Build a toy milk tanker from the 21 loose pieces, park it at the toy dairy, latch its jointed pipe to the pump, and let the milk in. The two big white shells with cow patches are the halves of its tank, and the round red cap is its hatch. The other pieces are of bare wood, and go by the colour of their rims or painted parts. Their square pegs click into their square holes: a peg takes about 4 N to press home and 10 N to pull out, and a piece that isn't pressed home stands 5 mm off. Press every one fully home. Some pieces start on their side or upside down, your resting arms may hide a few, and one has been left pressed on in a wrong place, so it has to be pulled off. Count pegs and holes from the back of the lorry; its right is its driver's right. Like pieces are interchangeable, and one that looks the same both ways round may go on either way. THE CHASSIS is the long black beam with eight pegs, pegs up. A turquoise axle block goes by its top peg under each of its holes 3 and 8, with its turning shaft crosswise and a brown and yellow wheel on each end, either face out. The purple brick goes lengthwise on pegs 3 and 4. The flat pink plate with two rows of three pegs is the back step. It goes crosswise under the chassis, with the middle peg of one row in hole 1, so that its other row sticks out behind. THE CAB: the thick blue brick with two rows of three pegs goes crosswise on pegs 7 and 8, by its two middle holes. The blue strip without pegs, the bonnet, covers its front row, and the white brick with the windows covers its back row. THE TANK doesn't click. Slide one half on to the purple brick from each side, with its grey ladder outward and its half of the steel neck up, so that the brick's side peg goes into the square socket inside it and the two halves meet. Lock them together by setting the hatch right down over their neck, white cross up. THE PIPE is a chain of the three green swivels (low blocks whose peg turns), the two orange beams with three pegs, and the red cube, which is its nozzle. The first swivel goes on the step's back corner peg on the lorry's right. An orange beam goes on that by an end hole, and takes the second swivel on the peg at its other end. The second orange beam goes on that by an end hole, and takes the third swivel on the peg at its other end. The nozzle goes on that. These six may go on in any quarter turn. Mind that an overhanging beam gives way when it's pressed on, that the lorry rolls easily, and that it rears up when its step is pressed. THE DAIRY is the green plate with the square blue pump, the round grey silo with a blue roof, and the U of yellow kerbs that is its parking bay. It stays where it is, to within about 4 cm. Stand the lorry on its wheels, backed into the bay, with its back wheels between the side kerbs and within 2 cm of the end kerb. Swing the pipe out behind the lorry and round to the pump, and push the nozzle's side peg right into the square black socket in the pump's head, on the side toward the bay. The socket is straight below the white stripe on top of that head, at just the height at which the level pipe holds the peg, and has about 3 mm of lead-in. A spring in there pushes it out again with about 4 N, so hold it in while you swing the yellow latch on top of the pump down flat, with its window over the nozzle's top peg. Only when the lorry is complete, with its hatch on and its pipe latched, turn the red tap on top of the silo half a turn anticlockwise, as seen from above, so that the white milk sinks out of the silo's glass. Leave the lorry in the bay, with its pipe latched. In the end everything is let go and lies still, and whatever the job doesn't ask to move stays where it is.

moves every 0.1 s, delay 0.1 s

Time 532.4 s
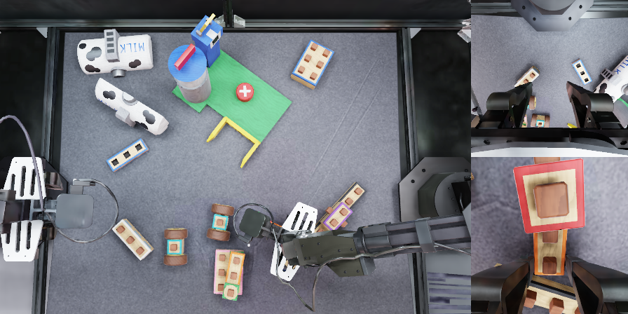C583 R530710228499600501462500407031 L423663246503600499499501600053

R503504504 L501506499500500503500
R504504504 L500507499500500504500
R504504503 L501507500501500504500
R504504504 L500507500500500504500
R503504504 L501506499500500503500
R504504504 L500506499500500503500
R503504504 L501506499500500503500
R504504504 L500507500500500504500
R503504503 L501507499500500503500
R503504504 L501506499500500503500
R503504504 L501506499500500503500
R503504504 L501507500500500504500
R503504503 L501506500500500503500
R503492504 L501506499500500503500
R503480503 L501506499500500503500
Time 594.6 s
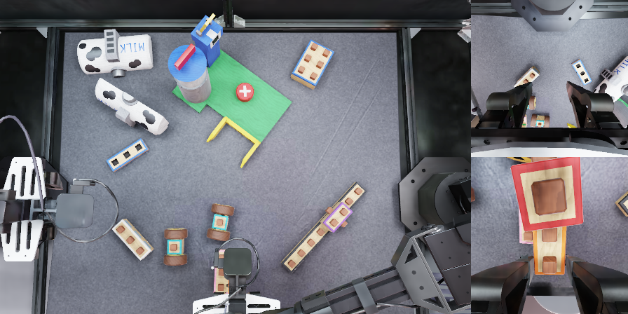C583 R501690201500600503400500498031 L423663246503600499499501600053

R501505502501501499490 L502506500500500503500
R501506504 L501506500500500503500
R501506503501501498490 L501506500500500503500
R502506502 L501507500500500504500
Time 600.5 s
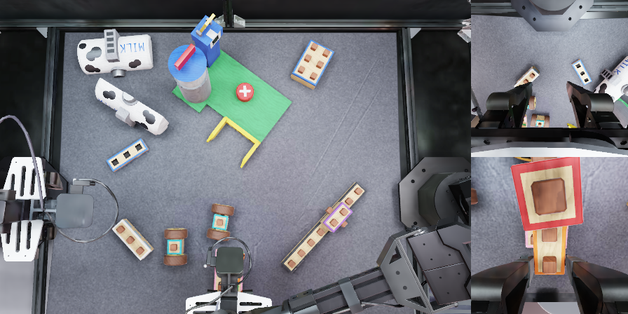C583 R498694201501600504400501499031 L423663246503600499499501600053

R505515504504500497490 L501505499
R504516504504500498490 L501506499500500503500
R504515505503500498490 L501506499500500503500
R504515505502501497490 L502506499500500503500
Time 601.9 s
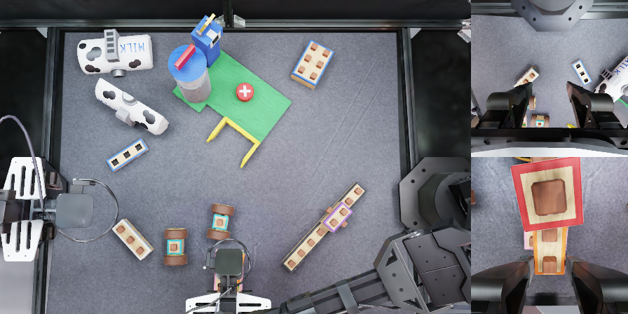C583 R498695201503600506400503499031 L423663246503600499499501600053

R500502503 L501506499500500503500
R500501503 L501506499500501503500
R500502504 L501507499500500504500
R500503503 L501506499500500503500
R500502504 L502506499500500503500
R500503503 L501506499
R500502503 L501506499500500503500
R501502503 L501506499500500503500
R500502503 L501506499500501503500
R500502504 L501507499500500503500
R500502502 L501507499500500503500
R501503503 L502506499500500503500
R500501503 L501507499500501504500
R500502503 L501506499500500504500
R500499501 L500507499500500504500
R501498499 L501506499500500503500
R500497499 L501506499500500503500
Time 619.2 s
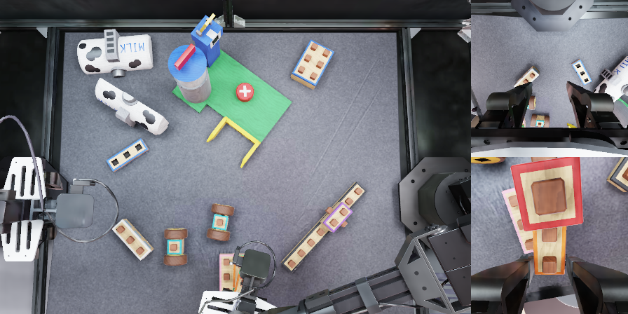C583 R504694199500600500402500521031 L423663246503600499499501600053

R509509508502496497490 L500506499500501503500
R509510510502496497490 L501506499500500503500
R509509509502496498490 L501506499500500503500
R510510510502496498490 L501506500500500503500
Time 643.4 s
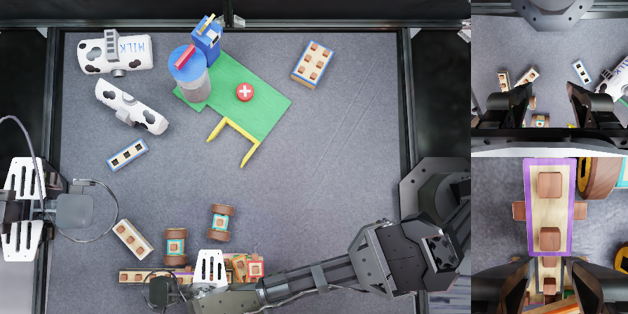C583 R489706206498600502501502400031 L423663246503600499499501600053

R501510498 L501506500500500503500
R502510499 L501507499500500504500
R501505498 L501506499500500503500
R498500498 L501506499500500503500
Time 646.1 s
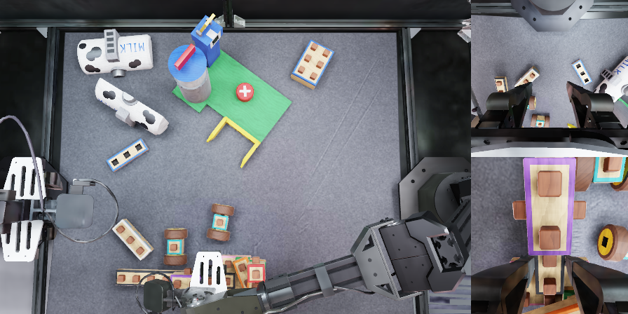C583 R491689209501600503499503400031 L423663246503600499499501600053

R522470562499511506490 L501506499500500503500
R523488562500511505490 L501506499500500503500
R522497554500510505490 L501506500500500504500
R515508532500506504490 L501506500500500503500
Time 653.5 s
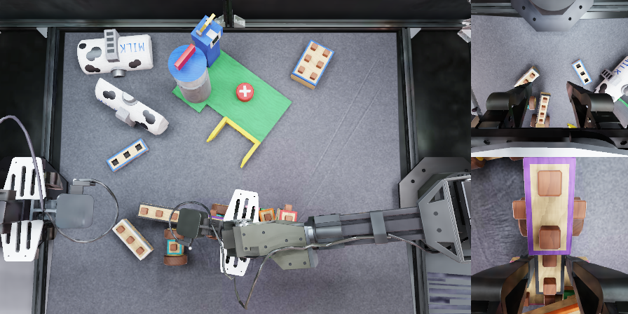C583 R502694234493600502484501401031 L423663246503600499499501600053

R500498503 L502506499500500503500
R500498502 L501506499500500503500
R499497501 L501506499500500503500
R499497502 L501506500500500503500
R499497501 L502506500500500503500
R499497501 L501506500500500503500
R499497501 L502506499500500503500
R500498501 L502506499500500503500
R499498501 L501506499500500503500
R499497501 L501505500
R499497500 L501506500500500503500
R499497501 L501507499500500504500
R499497500 L501507499500500504500
R500498501 L501506499500500503500
R499498501 L501505499
R499498501 L501506500500500503500
R499497500 L501506500500500503500
R499499501 L501506499500500503500
R499500500 L501506499500500503500
R499502501 L501506499500500503500
R500503501 L501506500500500503500
R500504501 L501506500500500503500
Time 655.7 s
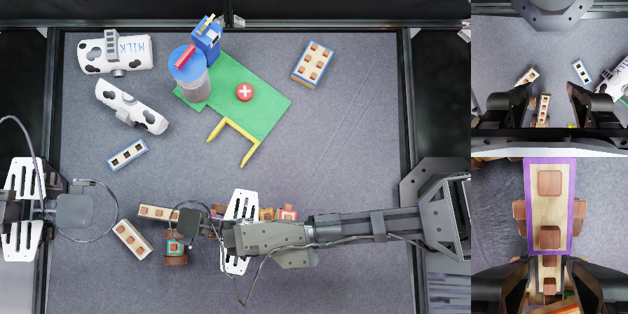C583 R501695234493600502484501401031 L423663246503600499499501600053

R500505500 L501506500501500503500
R500505500 L501506500501500504500
R501506501 L502506499500500503500
R500505502 L501506499
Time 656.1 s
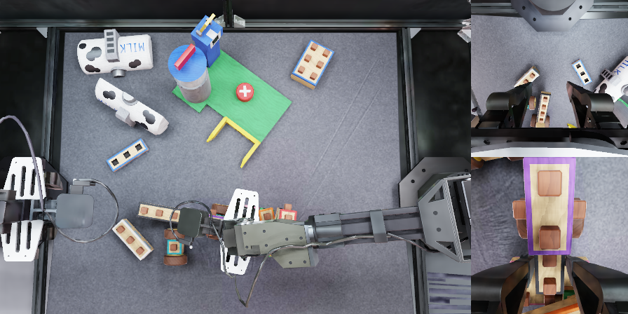C583 R501695234492600502484501401031 L423663246503600499499501600053

R500503501 L501506499500500503500
R500503501 L501506499500500503500
R501504500 L501506499500500503500
R500503501 L502506499500500503500
R500504501 L502506499500500503500
R500503501 L501506499500500503500
R501504501 L501506499500500503500
R501503500 L501506499500500503500
R500503500 L501506499500500503500
R501504501 L501506499500500503500
R501504501 L501507500500500504500
R501503501 L501506499500500504500
R500503500 L501506499500500503500
R501504501 L501505499
R501503501 L501506499500500503500
R500503500 L501506499500500503500
R501504501 L501506500500500503500
R501504501 L501507499500500503500
R501505501 L501506499500500503500
R503506500 L502506499500500503500
R502507501 L501506500500500503500
R502507501 L501507500500500504500
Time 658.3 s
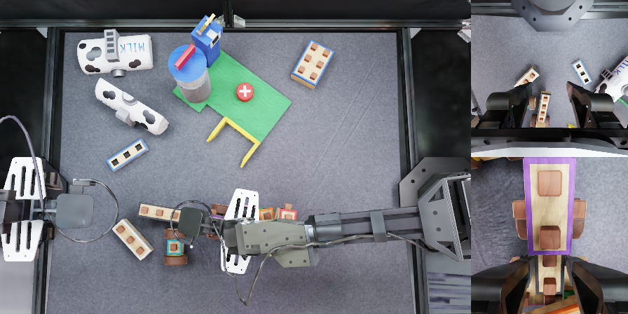C583 R502696235492600502484500401031 L423663246503600499499501600053

R501506501 L501506499500500503500
R501507501 L502506499500500503500
R501506500 L501506499500500503500
R501506502 L501506499500500503500
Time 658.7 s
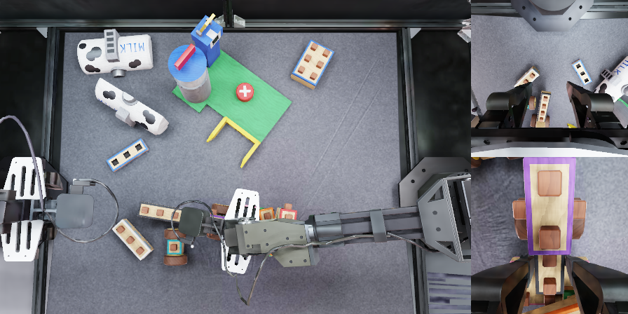C583 R502697235492600502484500401031 L423663246503600499499501600053

R501505501 L500507499500500504500
R502506500 L501506499500500504500
R501505501 L501506500500500503500
R502505501 L501506499500500503500
R501506501 L501506499500500504500
R500505501 L501506499500500503500
R501505501 L501506499500500503500
R501506501 L501506500500500503500
R501505500 L501506500500500503500
R501505501 L501506500500500504500
R501505500 L501506499500500503500
R501505501 L502506499500500503500
R501505501 L501506500500500503500
R501505500 L501506499500500503500
R501505500 L501506499500500504500
R501504501 L501506499500500503500
R500503500 L501506500500500503500
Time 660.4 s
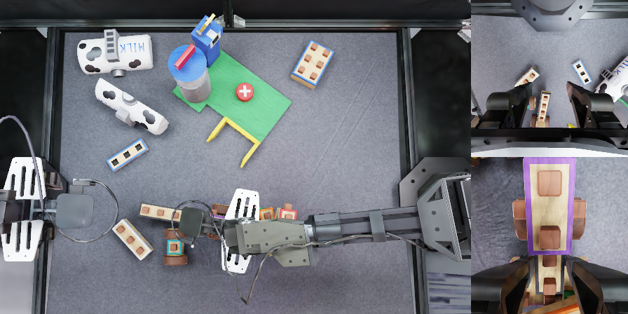C583 R502698235492600502484501401031 L423663246503600499499501600053

R500503500 L501506499500500503500
R501504500 L501506500500500503500
R500503501 L501506499500501503500
R501504501 L501506500500500503500
R500502502 L501506500501500503500
R501504501 L501506500500500503500
L501506499500500503500
R501502501 L501506499500500503500
L502506499500500503500
R500502500 L501507499500500504500
L501506499500500504500
R501502501 L501505499500500503500
L501506500500500503500
L501505499
L501506499500500503500
L502506499500500503500
L501506500500500503500
L501506499500500503500
L502506499500500503500
L501507499500500504500
L501506500500500503500
R501504501 L501506499500500503500
R502508500 L502506500500500503500
R502510501 L502506499500500503500
R503512502 L501506499500500503500
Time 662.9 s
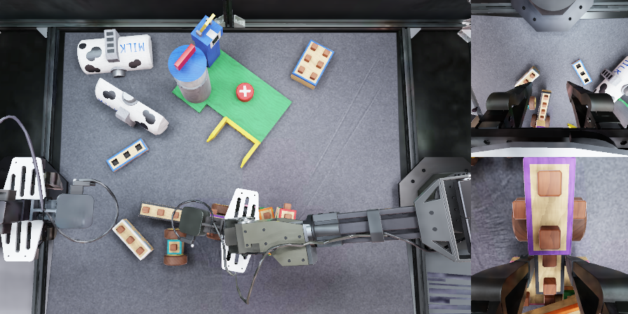C583 R502699235492600502484500401031 L423663246503600499499501600053

R504511501 L501505499
R505513501 L501506500500500503500
R507512501 L501506500500500503500
R506510501 L501506499500500503500
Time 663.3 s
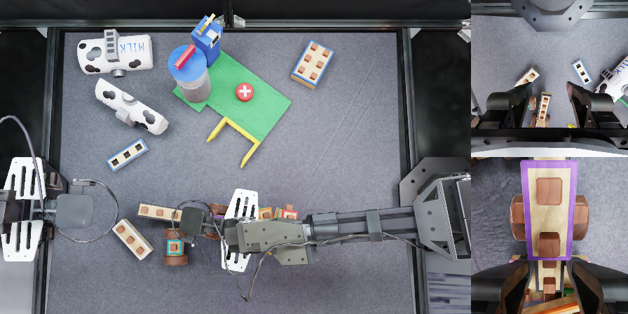C583 R501701235490600502484500401031 L423663246503600499499501600053

R506509500 L501506499500500503500
R506507501 L501506499500500503500
R505506501 L501506500500500503500
R504505502 L501507500500500504500
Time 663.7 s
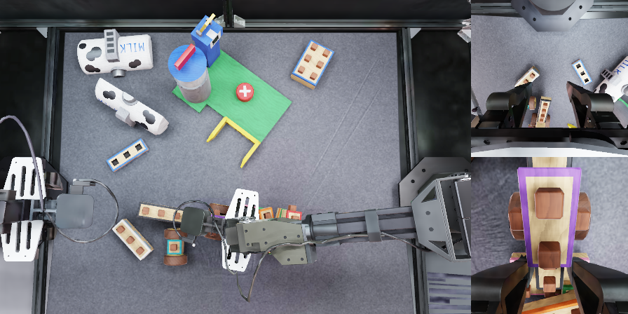C583 R501701235491600502484500401031 L423663246503600499499501600053

R504505501 L501506499500500503500
R504501500 L501506499500500503500
R502495501 L501506499500500503500
R501495501 L501506500500500503500
R500495501 L501507500501500504500
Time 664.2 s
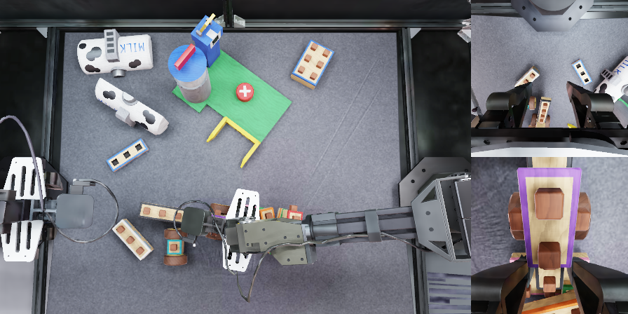C583 R503701234493600502484500401031 L423663246503600499499501600053

R498497501 L501505499
R498497501 L501506499500500503500
R497497501 L502506499
R497496500 L501505499500500503500
R498498501 L501506499500500503500
R498497501 L501506499500500504500
R498497501 L501506499500500503500
R497497501 L501506500500500503500
R497496500 L501506499500500503500
R496496501 L501506500500500503500
R497496500 L502506499500500503500
R497496501 L502506499500500503500
R497496500 L501506499500500503500
R497484499 L501506500500500503500
R497474500 L501506500500500503500
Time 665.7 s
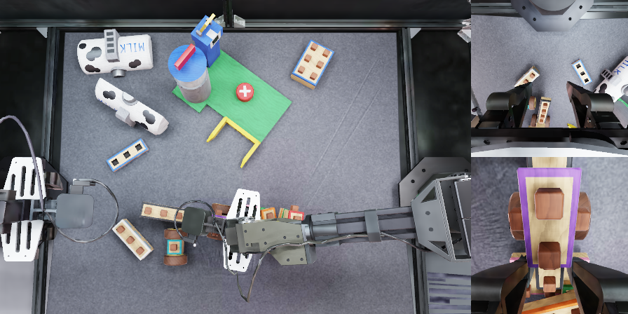C583 R503701235494600502484501401031 L423663246503600499499501600053

R495456500 L501506500500500503500
R493441498500499504490 L501506499500500503500
R503437490499496501490 L501506499500500503500
R515441481499493496490 L501506499500500503500
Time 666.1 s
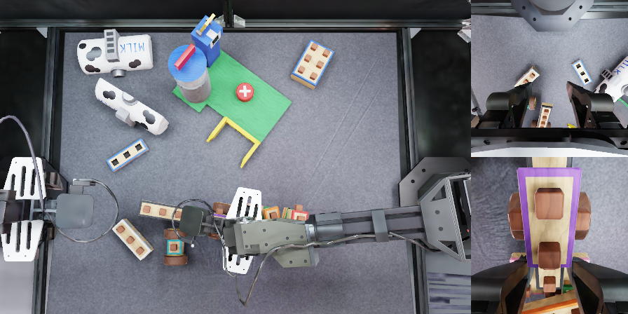C583 R504689235498600503484502401031 L423663246503600499499501600053

R531458468498488488490 L501506499500500504500
R541470457498484484490 L501506500500500503500
R531494466498487489490 L501506500501500503500
R514512480498493497490 L502506500
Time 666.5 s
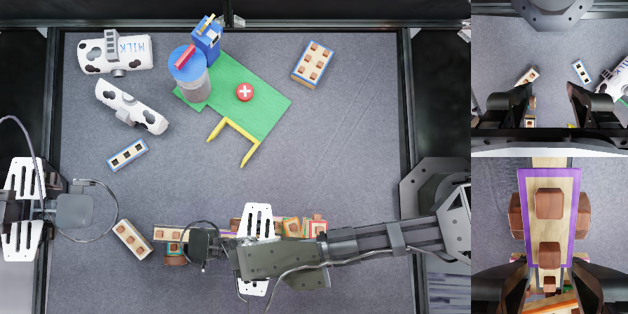C583 R516682225515599502499503400031 L423663246503600499499501600053

R504522493 L501507499500500504500
R501523498 L501506499500500503500
R501514499 L501506499500501503500
R500505498 L501506499500500503500
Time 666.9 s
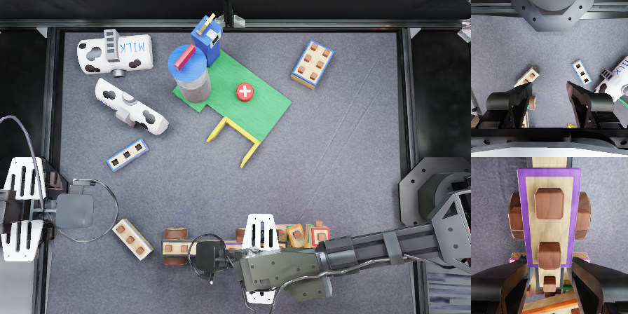C583 R517689224515599502500502400031 L423663246503600499499501600053

L501506499500500503500
L501506499500500504500
R500498498 L501506499500500503500
L501507499500500503500
L501506499500500503500
R500498499 L501507500500500504500
L501506499500500503500
R500498499 L501506499500500503500
L501506499500500503500
L501506499500500504500
L501506499500500503500
L501506500500500503500
L501506500500500503500
L501506499500500503500
R499498500 L501506499500500503500
L501506499500500503500
L501506499500500503500
L501506499500500503500
L501506499500500504500
L501506500500500503500
L501505500
L501506499500500503500
R500502498 L501506499500500503500
R500506498 L501506500500500503500
R500507497 L502506499500500503500
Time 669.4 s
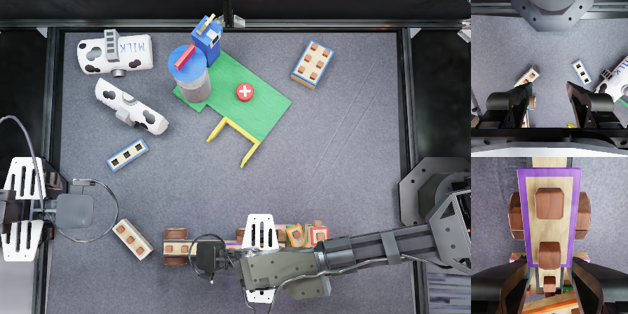C583 R517690223514599501501501400031 L423663246503600499499501600053

R502509497 L501506499500500503500
R502511496 L502506499500500503500
R502512497 L502506499500500503500
R503513497 L502506499500500503500
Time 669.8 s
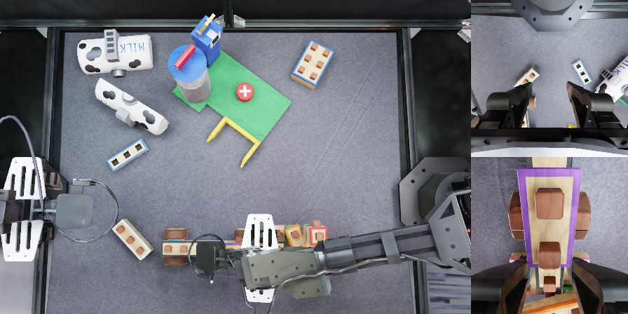C583 R516691223513599501501501400031 L423663246503600499499501600053

R503511497 L501506500500500503500
R503510497 L501506499500501503500
R503509497 L502506499500501503500
R503509497 L501506499500500503500
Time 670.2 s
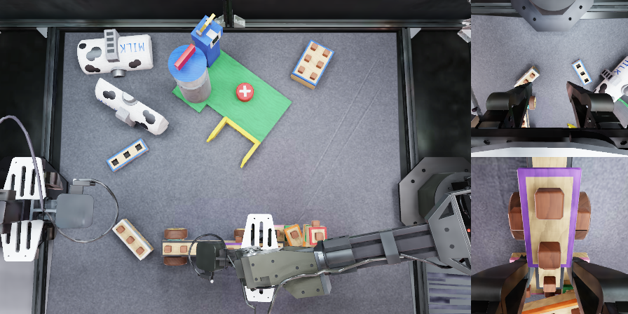C583 R516692223513599501501501400031 L423663246503600499499501600053

R503508497 L501506499500500503500
R503508498 L501506499500500503500
R504509497 L501506499500500504500
R502508497 L501507499500500504500
R503508497 L501506500500500503500
R503507498 L501506500500500503500
R503508497 L501506499500500503500
R503507497 L501506499500500503500
R504509497 L501506499500500503500
R503508497 L502506499500500503500
R502507497 L502506499500500503500
R503508498 L502506499500500503500
R502507497 L501506500501500503500
R503508497 L501506500500500503500
R502507498 L501506499500500503500
R502507497 L502506499500500503500
R504508498 L502507499500500503500
R504508497 L501506500500500503500
R503508497 L501505499500500503500
R503508497 L501506499500500504500
R503507497 L501506499500500503500
R504508498 L501506500500500503500
R504511497 L502506500500500503500
R505512496 L501506499500500503500
R505513495 L501506499500500503500
R504510495 L501506499500500503500
R503511497 L502506499500500503500
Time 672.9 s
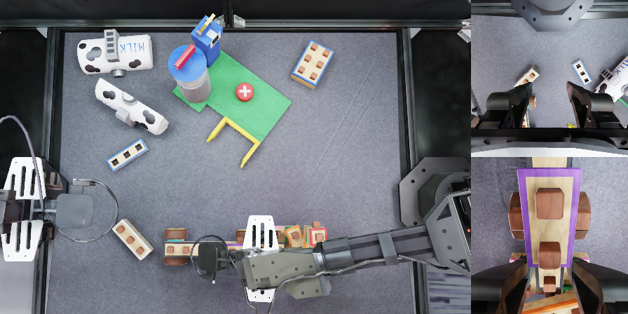C583 R517694222513599501501501400031 L423663246503600499499501600053

R503513498 L501507499500500504500
R503510498 L501506500500500503500
R502508499 L501506499500500503500
R503506499 L501506499500500503500
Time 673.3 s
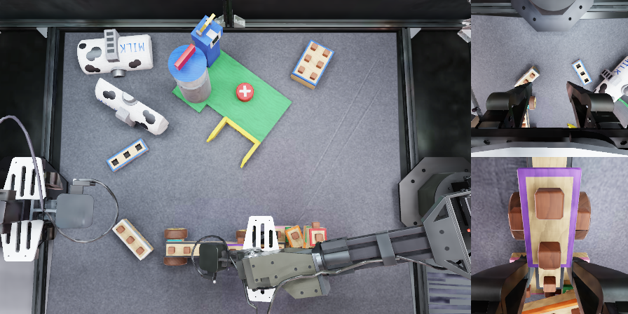C583 R517696222513599501501501400031 L423663246503600499499501600053

R502506498 L501506500500500503500
R502506498 L501507500500500504500
R502506498 L501506499500500504500
R503506498 L501506499500500503500
R502505498 L501505499
R503505497 L502506499500500503500
R502505498 L501506500500500503500
R502505499 L501506500500500503500
R502506498 L502506499
R503505498 L501506499500500504500
R502507498 L501506499500500503500
R501507499 L502506499500500503500
R502509499 L501506499500500503500
R501509500 L500506500500500503500
R503510499 L501506500500500503500
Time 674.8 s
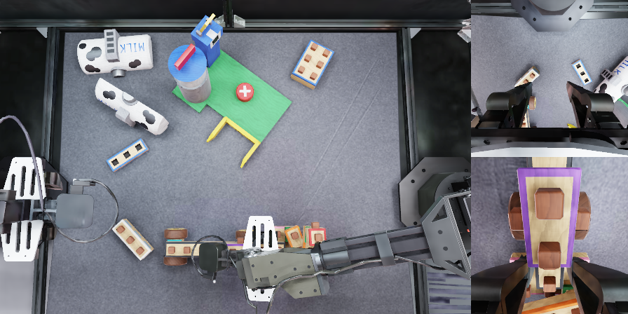C583 R517697222513599501501501400031 L423663246503600499499501600053

R502509500 L501506500500500503500
R502508500 L501506499500500503500
R503508500 L501506499500500504500
R503507499 L501506499500500503500
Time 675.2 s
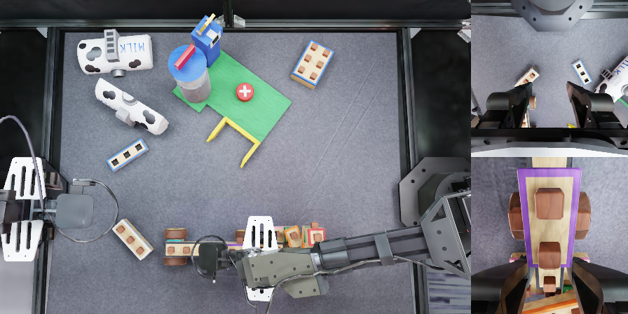C583 R517697222513599501501501400031 L423663246503600499499501600053

R503507500 L502506499500500503500
R504508501 L501506499500500503500
R503507500 L501506500500500503500
R503507500 L501506500501500503500
R503507501 L501506500501500504500
R503507500 L501507500500500504500
R503507501 L502506499500500503500
R503506500 L501506499500500503500
R503507500 L501506499500500503500
R503507500 L501506499500500503500
R503502500 L502506500500500503500
R504498500 L502506499500500503500
R502493500 L501506500500500503500
R501490500 L501506499500500503500
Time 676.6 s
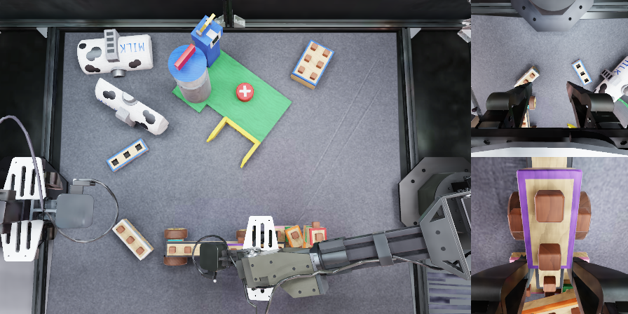C583 R518697222515599502501502400031 L423663246503600499499501600053

R498487499 L501506500500500503500
R497484498 L501506499500500503500
R496489498 L501506499500500503500
R495493498 L501506499500500503500
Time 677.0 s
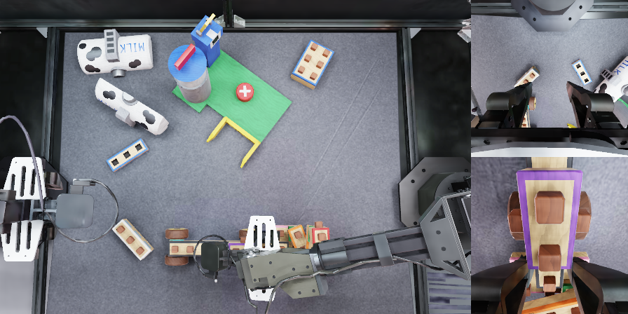C583 R519696223517598502501502400031 L423663246503600499499501600053

R495496498 L501506500500500503500
R495498499 L501506499500500504500
R496497499 L501506500500500503500
R498497500 L501506499500500503500
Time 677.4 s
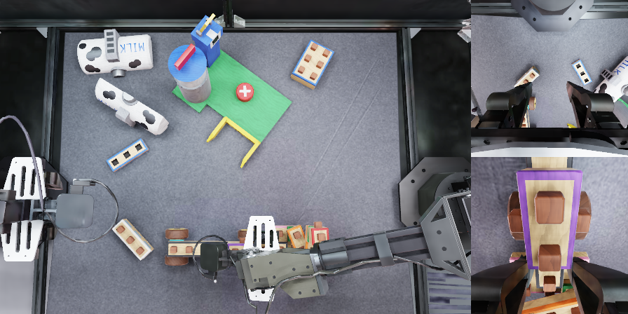C583 R518696222516599502501502400031 L423663246503600499499501600053

R499497500 L501506499500501503500
R499497499 L502506499500501503500
R498497500 L502506500500500503500
R499498501 L501506499500500503500
R498497499 L501507500501500504500
R499497499 L501506500500500503500
R499497499 L501506499500500503500
R498497500 L501506499500500503500
R498497500 L501506499500500503500
R499498500 L501506499500500504500
R499498500 L501506499500500503500
R498497500 L501506500500500503500
R499497500 L501507499500500504500
R499496500 L502506499500500503500
R500498499 L501506499500500503500
R502500500 L501505500
L501506500500500503500
R499496500 L502506499500500503500
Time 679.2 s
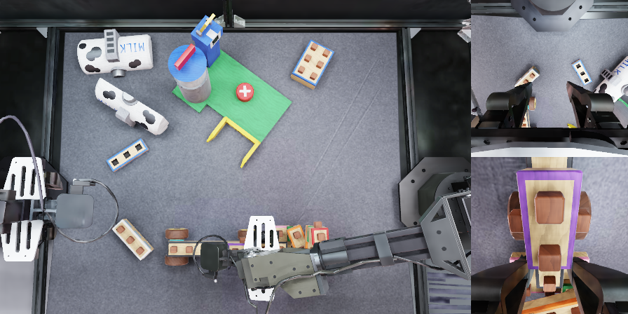C583 R519697223516599502501502400031 L423663246503600499499501600053

R499495500 L502506499500500503500
R499496499 L501507499500500504500
R499496499 L501506499500500503500
R499496500 L501506499500500503500
R498495499 L501506499500500503500
R499496500 L502507500500500503500
R499495499 L502506499
R497495500 L501506500500500503500
R498495499 L501506499500500503500
R499495500 L501507500500500504500
R499496500 L501506500500500504500
R498496500 L501506499500500503500
R499496499 L501505500500500503500
R499496500 L501505499500500503500
R498497501 L501506500501500504500
R499498499 L501507499500500504500
R499499500 L501506499500500503500
L501506499500500503500
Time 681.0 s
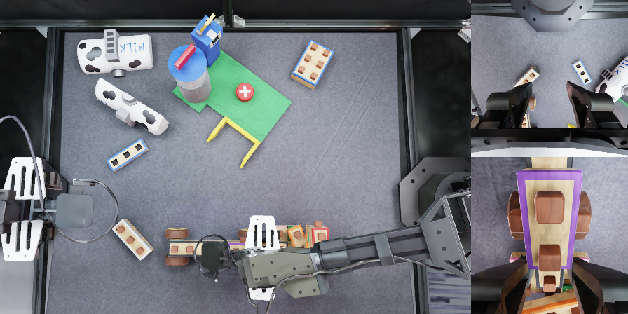C583 R519697223516599502501502400031 L423663246503600499499501600053

L501506499500500503500
R499498501 L502506499500500503500
R499497500 L501506499500500503500
R498497500 L501506499500500503500
R499497500 L501506499500500503500
L501507499500500504500
R499497500 L501506499500500503500
R499497500 L502506499500500503500
R499497500 L501506499500500503500
R499497500 L501506499500500503500
R500497500 L501506499500500503500
R499497499 L502506500500500503500
R499497500 L501506499500500503500
R499496499 L501507499500500504500
R499497500 L501506499500500503500
R498497500 L501506499500500503500
R497497500 L502506500
R496498500 L501506500500500503500
R495498500 L501507499500500504500
R494499500 L501506499500500503500
R493499499 L501506499500500503500
R494500501 L502506500500500503500
R495501500 L501506499500500503500
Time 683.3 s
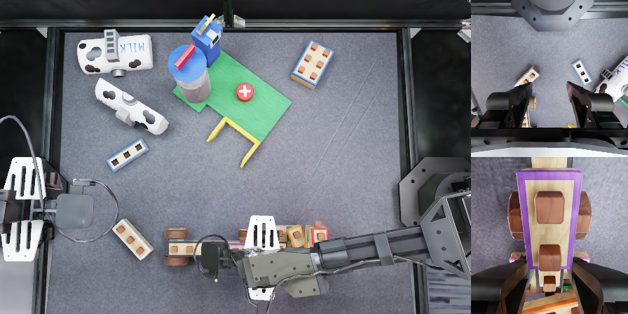C583 R518697222515599502501502400031 L423663246503600499499501600053

R496501501 L501506499500500503500
R496500500 L501506499500500503500
R496501500 L501506499500500504500
R496500500 L501507500500500504500
R495500500 L501506499500500503500
R496500500 L501505499
R496501500 L501506499500500503500
R496500499 L501506500500500504500
R496501500 L502506500500500503500
R496501500 L501506499500500503500
R496500500 L501506499500500503500
R498501500 L501506500500500503500
R497501500 L501506499500500503500
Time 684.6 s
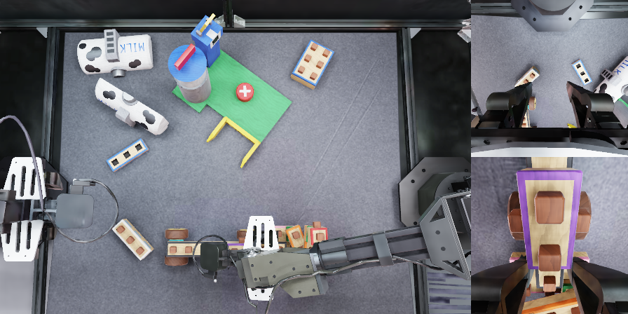C583 R518697222515599502501502400031 L423663246503600499499501600053

R497501500 L501506500501500503500
R498501501 L502506500
R497500500 L501506499500500503500
L501506499500500503500
L501506499500500503500
L501506499500500504500
L501507499500500504500
L501505499
